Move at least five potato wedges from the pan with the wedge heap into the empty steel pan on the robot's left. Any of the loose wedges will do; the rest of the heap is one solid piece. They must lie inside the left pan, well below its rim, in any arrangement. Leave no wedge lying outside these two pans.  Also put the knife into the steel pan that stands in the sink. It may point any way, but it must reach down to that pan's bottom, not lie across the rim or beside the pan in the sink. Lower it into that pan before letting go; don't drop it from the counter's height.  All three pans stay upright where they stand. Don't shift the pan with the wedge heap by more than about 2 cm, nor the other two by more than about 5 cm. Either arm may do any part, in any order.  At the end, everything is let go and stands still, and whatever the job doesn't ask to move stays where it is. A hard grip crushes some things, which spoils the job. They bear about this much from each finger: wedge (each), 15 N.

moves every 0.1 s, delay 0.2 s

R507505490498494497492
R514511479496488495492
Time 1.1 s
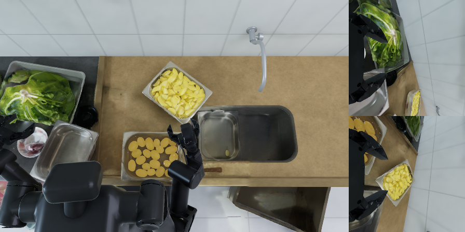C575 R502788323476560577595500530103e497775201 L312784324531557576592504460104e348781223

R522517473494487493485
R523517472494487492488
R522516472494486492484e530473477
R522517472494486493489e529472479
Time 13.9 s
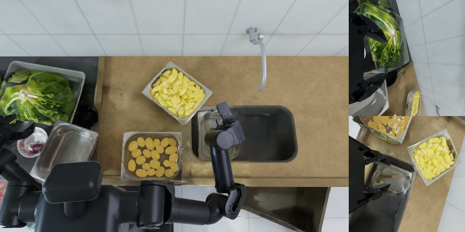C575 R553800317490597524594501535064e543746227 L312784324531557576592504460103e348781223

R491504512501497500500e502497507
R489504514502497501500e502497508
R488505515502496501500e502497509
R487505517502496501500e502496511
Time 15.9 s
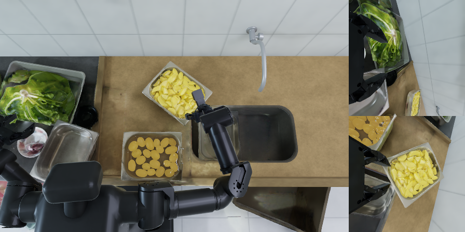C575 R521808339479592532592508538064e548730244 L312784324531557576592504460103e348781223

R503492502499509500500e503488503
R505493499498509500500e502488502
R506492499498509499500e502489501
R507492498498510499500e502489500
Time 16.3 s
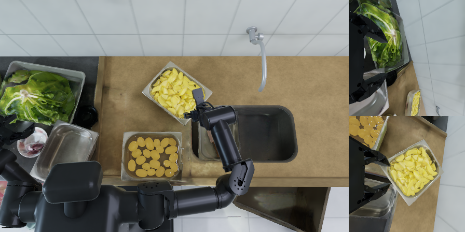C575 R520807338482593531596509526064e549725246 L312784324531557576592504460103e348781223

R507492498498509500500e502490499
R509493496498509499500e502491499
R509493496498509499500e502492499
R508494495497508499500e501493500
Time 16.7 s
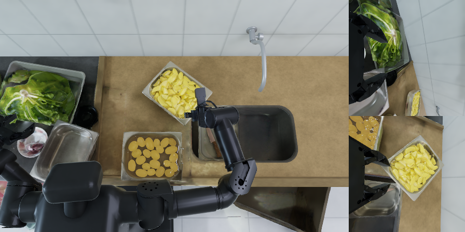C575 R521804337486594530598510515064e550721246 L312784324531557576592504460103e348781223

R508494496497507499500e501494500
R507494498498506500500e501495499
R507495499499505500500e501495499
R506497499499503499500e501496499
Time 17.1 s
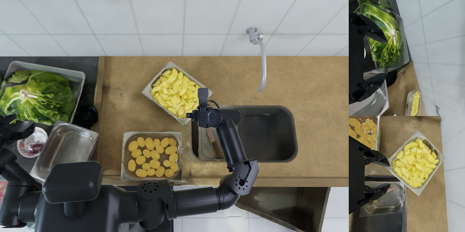C575 R524802334490596526600509502064e550718246 L312784324531557576592504460103e348781223

R504498500e500498499
R502498501e500499499
R501498500
R501498501
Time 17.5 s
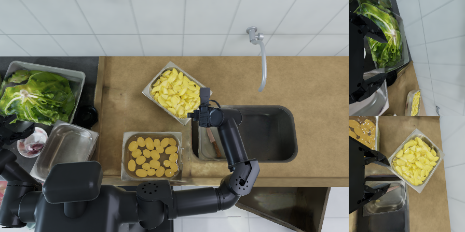C575 R526801333492596525600509499064e550717246 L312784324531557576592504460103e348781223

hold
hold
hold
hold
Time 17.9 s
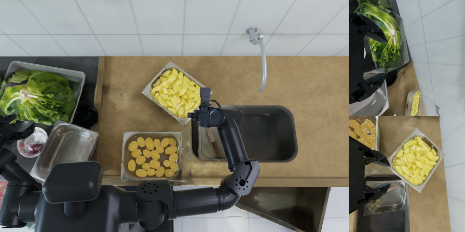C575 R526801333492596525600509499064e550717246 L312784324531557576592504460103e348781223

R498500502501501500500e500500500
R494502506502502501500e500501501
R487505510503502501500e499503504
R481506515503502501500e497505507
R473506520504502502500e496507510
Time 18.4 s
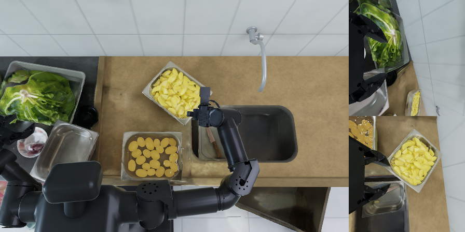C575 R525801335492596528600509496064e550717246 L312784324531557576592504460103e348781223

R470506524506504502500e496507511
R465506524506505502500e495507512
R462507523506505502500e494508515
R460506523506506502500e493507517
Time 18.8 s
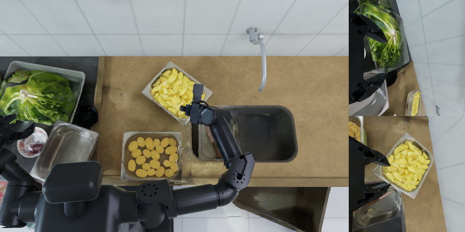C575 R515803344492593535599512491064e549720250 L312784324531557576592504460103e348781223

R460506519505507502500e492505518
R461505516504507502500e491504520
R465505512503508501500e490502521
R469505508502509499500e490500521
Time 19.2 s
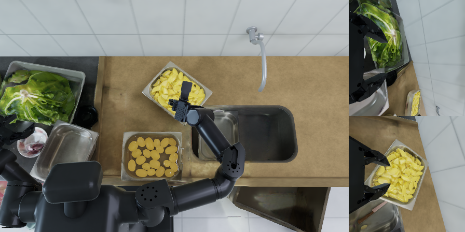C575 R499806353494590544597516481064e546722257 L312784324531557576592504460103e348781223

R473505503501510498500e489498521
R479505499501510498500e490495520
R486505495500510497500e490493519
R493505492499510496500e490492518
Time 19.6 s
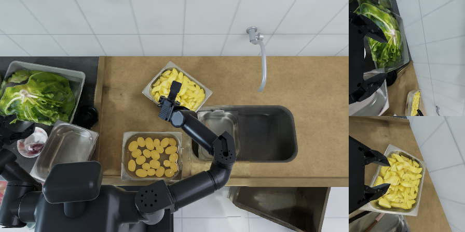C575 R489808356502588547593516466064e541722265 L312784324531557576592504460103e348781223

R498504490499510495500e490491517
R504504488499510494500e491490515
R507503487499509495500e492489513
R510502487499508495500e493489511
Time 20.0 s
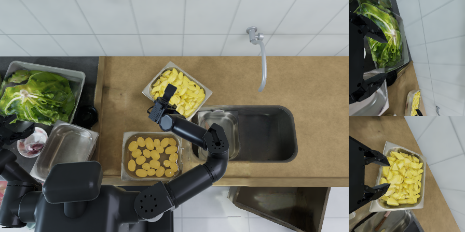C575 R487810353515588544587509451064e537719272 L312784324531557576592504460103e348781223

R512500489499508494500e494491510
R510500490500506495500e494493508
R507500492500504497500e496494505
R505500494499503498500e498496503
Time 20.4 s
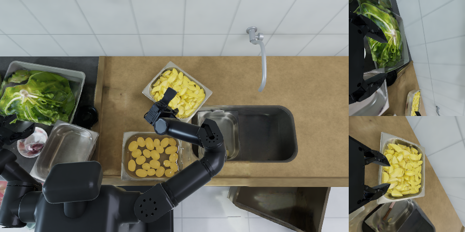C575 R492810348528587541580503440064e534716277 L312784324531557576592504460103e348781223

R502500498e499499501
R500500499
R500501499
hold
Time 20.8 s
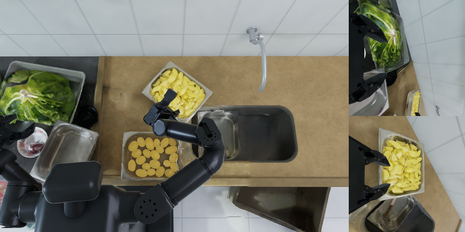C575 R494810347531587539578500437064e533715278 L312784324531557576592504460103e348781223

hold
R500509500
R501517500
R502520499
R502519499
R501517499
R500516499
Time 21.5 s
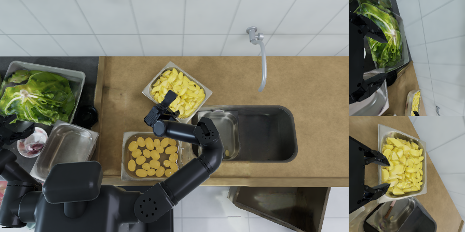C575 R494816347531587539578501437064e532717279 L312784324531557576592504460103e348781223

R500510499500500500495
R501504499500500500495
R501501500500500500494
R501501500500500500494
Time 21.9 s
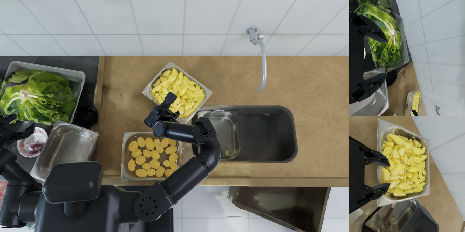C575 R494820347531587539578501437064e531719280 L312784324531557576592504460103e348781223

R501501500500500500494
R501501500500500500494
R501501499500500500494
R501501499500500500494
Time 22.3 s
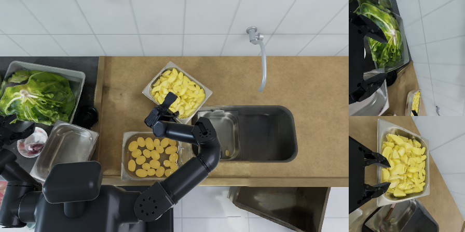C575 R494820347531587539578501437056e531719280 L312784324531557576592504460103e348781223

R500501500500500500494
R500500500500500500494
R500500500500500500495
R500500500500500500495
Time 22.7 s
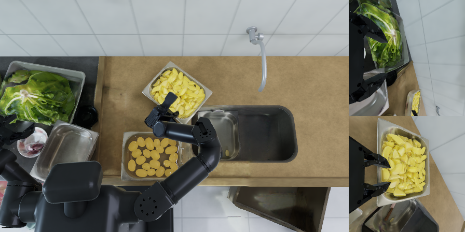C575 R494820347531587539578501437052e531719280 L312784324531557576592504460103e348781223

R500495500500500500507
R500490500
R500482501
R499475502
R499470502
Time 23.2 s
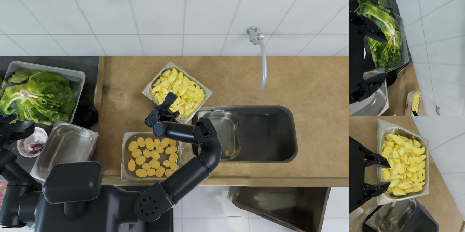C575 R494818346531587539578500437052e532718279 L312784324531557576592504460103e348781223

R498467502
R498478503
R498490504
R500498500
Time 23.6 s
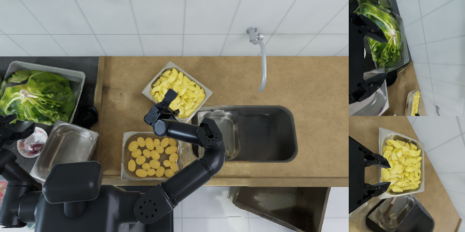C575 R494808346531587539578500437052e534714277 L312784324531557576592504460103e348781223

hold
R499498500
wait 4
R486498498501494500500
R472497496502489501500
R464498494502486502500
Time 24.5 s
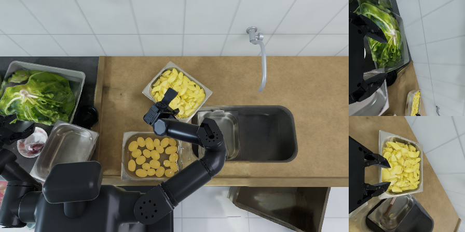C575 R493807347530587540579501438052e534713277 L312784324531557576592504460103e348781223

R463498494501485501500
R463498494501485501500
R463497495502485502500
R464497494502486501500
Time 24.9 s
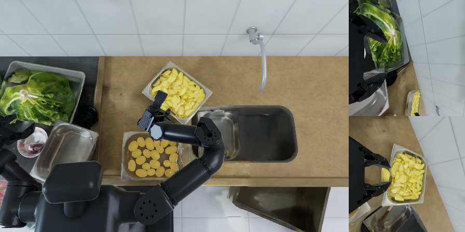C575 R479805345520586547589504455052e533712279 L312784324531557576592504460103e348781223

R464497494502486501500
R463497493502485501500
R465498493502485501500
R464498492502485502500
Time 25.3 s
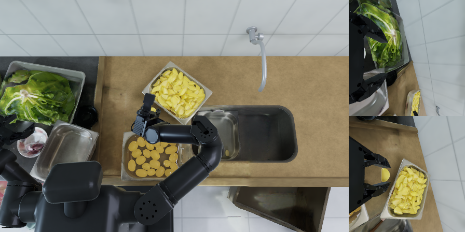C575 R464804342508585553596507475052e530712281 L312784324531557576592504460103e348781223

R464497492502486501500
R464497490502485501500
R464498489502484502500
R466499488502485501500
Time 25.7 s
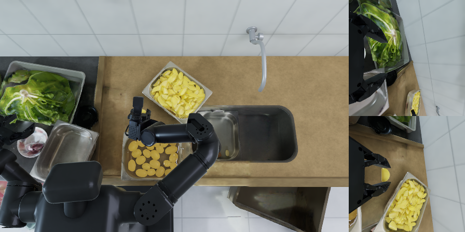C575 R450802339495583556599509496052e527711285 L312784324531557576592504460103e348781223

R466498488502485501500
R465498486502485501500
R466498486502485501500
R466499484502484501500
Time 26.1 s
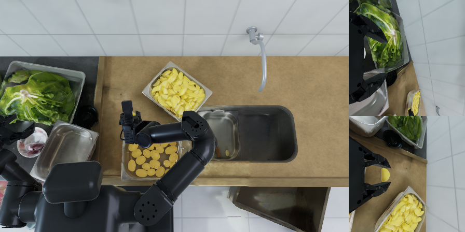C575 R437801335482581555598511515052e524711287 L312784324531557576592504460103e348781223

R468499484502485501500
R468499482502485501500
R468499482502485501500
R469500480502485501500
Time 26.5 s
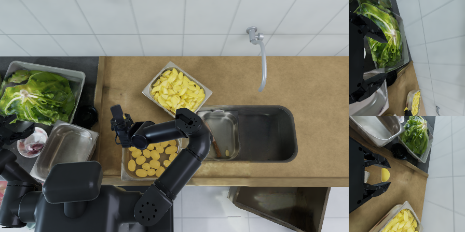C575 R421800328467579552591512539052e518710291 L312784324531557576592504460103e348781223

R469500480502484501500
R470500479502485501500
R471499480502486501500
R471501478502485501500
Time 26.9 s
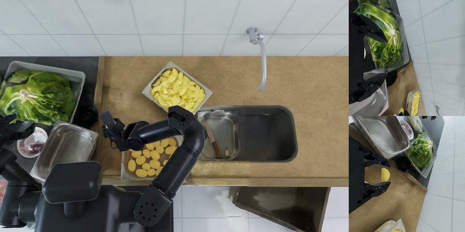C575 R408800320455577546580512559052e513709294 L312784324531557576592504460103e348781223

R472500479502485502500
R473501477502485501500
R474501476502486501500
R474501475502486501500
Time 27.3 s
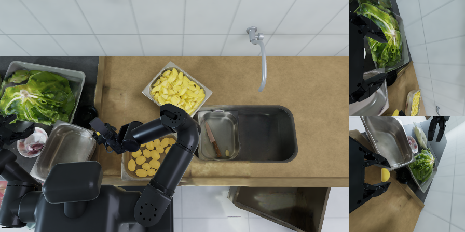C575 R397799312445574538567512573052e507709297 L312784324531557576592504460103e348781223

R474501475502486501500
R473502475502486501500
R473503476502486501500
R472507478502487501500
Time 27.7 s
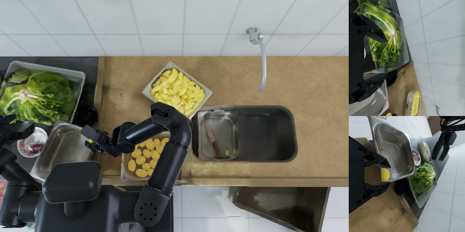C575 R387799301437572528550511586052e500708300 L312784324531557576592504460103e348781223

R470510481502488501500
R470516485501490501500
R470519489501492501500e477525501
R472523493500495500500e480532498
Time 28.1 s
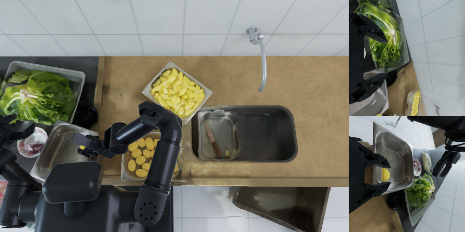C575 R375801293431571518533508594052e490710302 L312784324531557576592504460103e348781223

R472525495499497501500
R474527499
R476529502
R477529503e484535490
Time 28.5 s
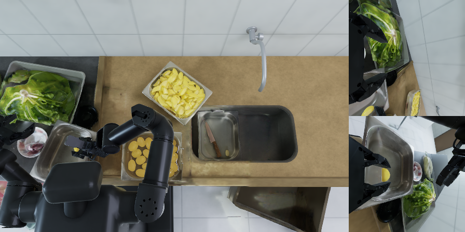C575 R363811290429570512524507597052e479721301 L312784324531557576592504460103e348781223

R477529503e486538487
R476529502
R475528501
R477527501
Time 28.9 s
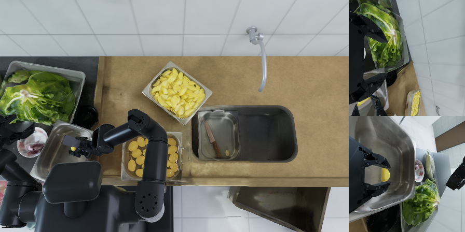C575 R353822293429570512524507597052e472734297 L312784324531557576592504460103e348781223

R479525500497502500500
R487515497497502501514
R494505494496502501511
R498501498499500500508
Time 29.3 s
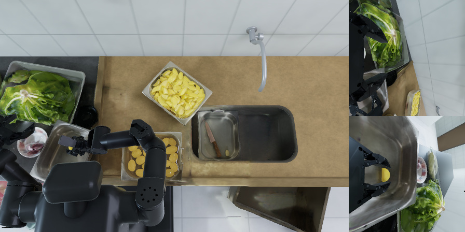C575 R345832295430570513523505597053e469751288 L312784324531557576592504460103e348781223

hold
R499501498
R500501498
hold
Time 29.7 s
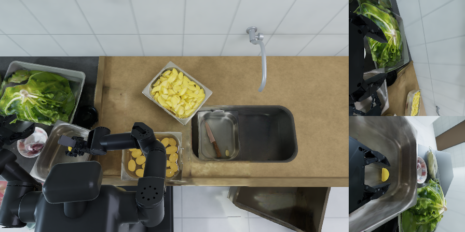C575 R345833294430570512524507597062e469754286 L312784324531557576592504460103e348781223

R507484498
R513468496
R518452499501500501495
R522446498501500501495
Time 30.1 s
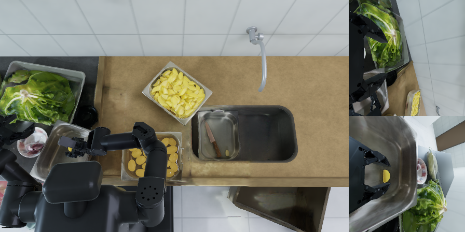C575 R346829292430571511524508597062e471753287 L312784324531557576592504460103e348781223

R524443499501500501494
R524443498501500501494
R523443499501500501494
R523442498501500501494
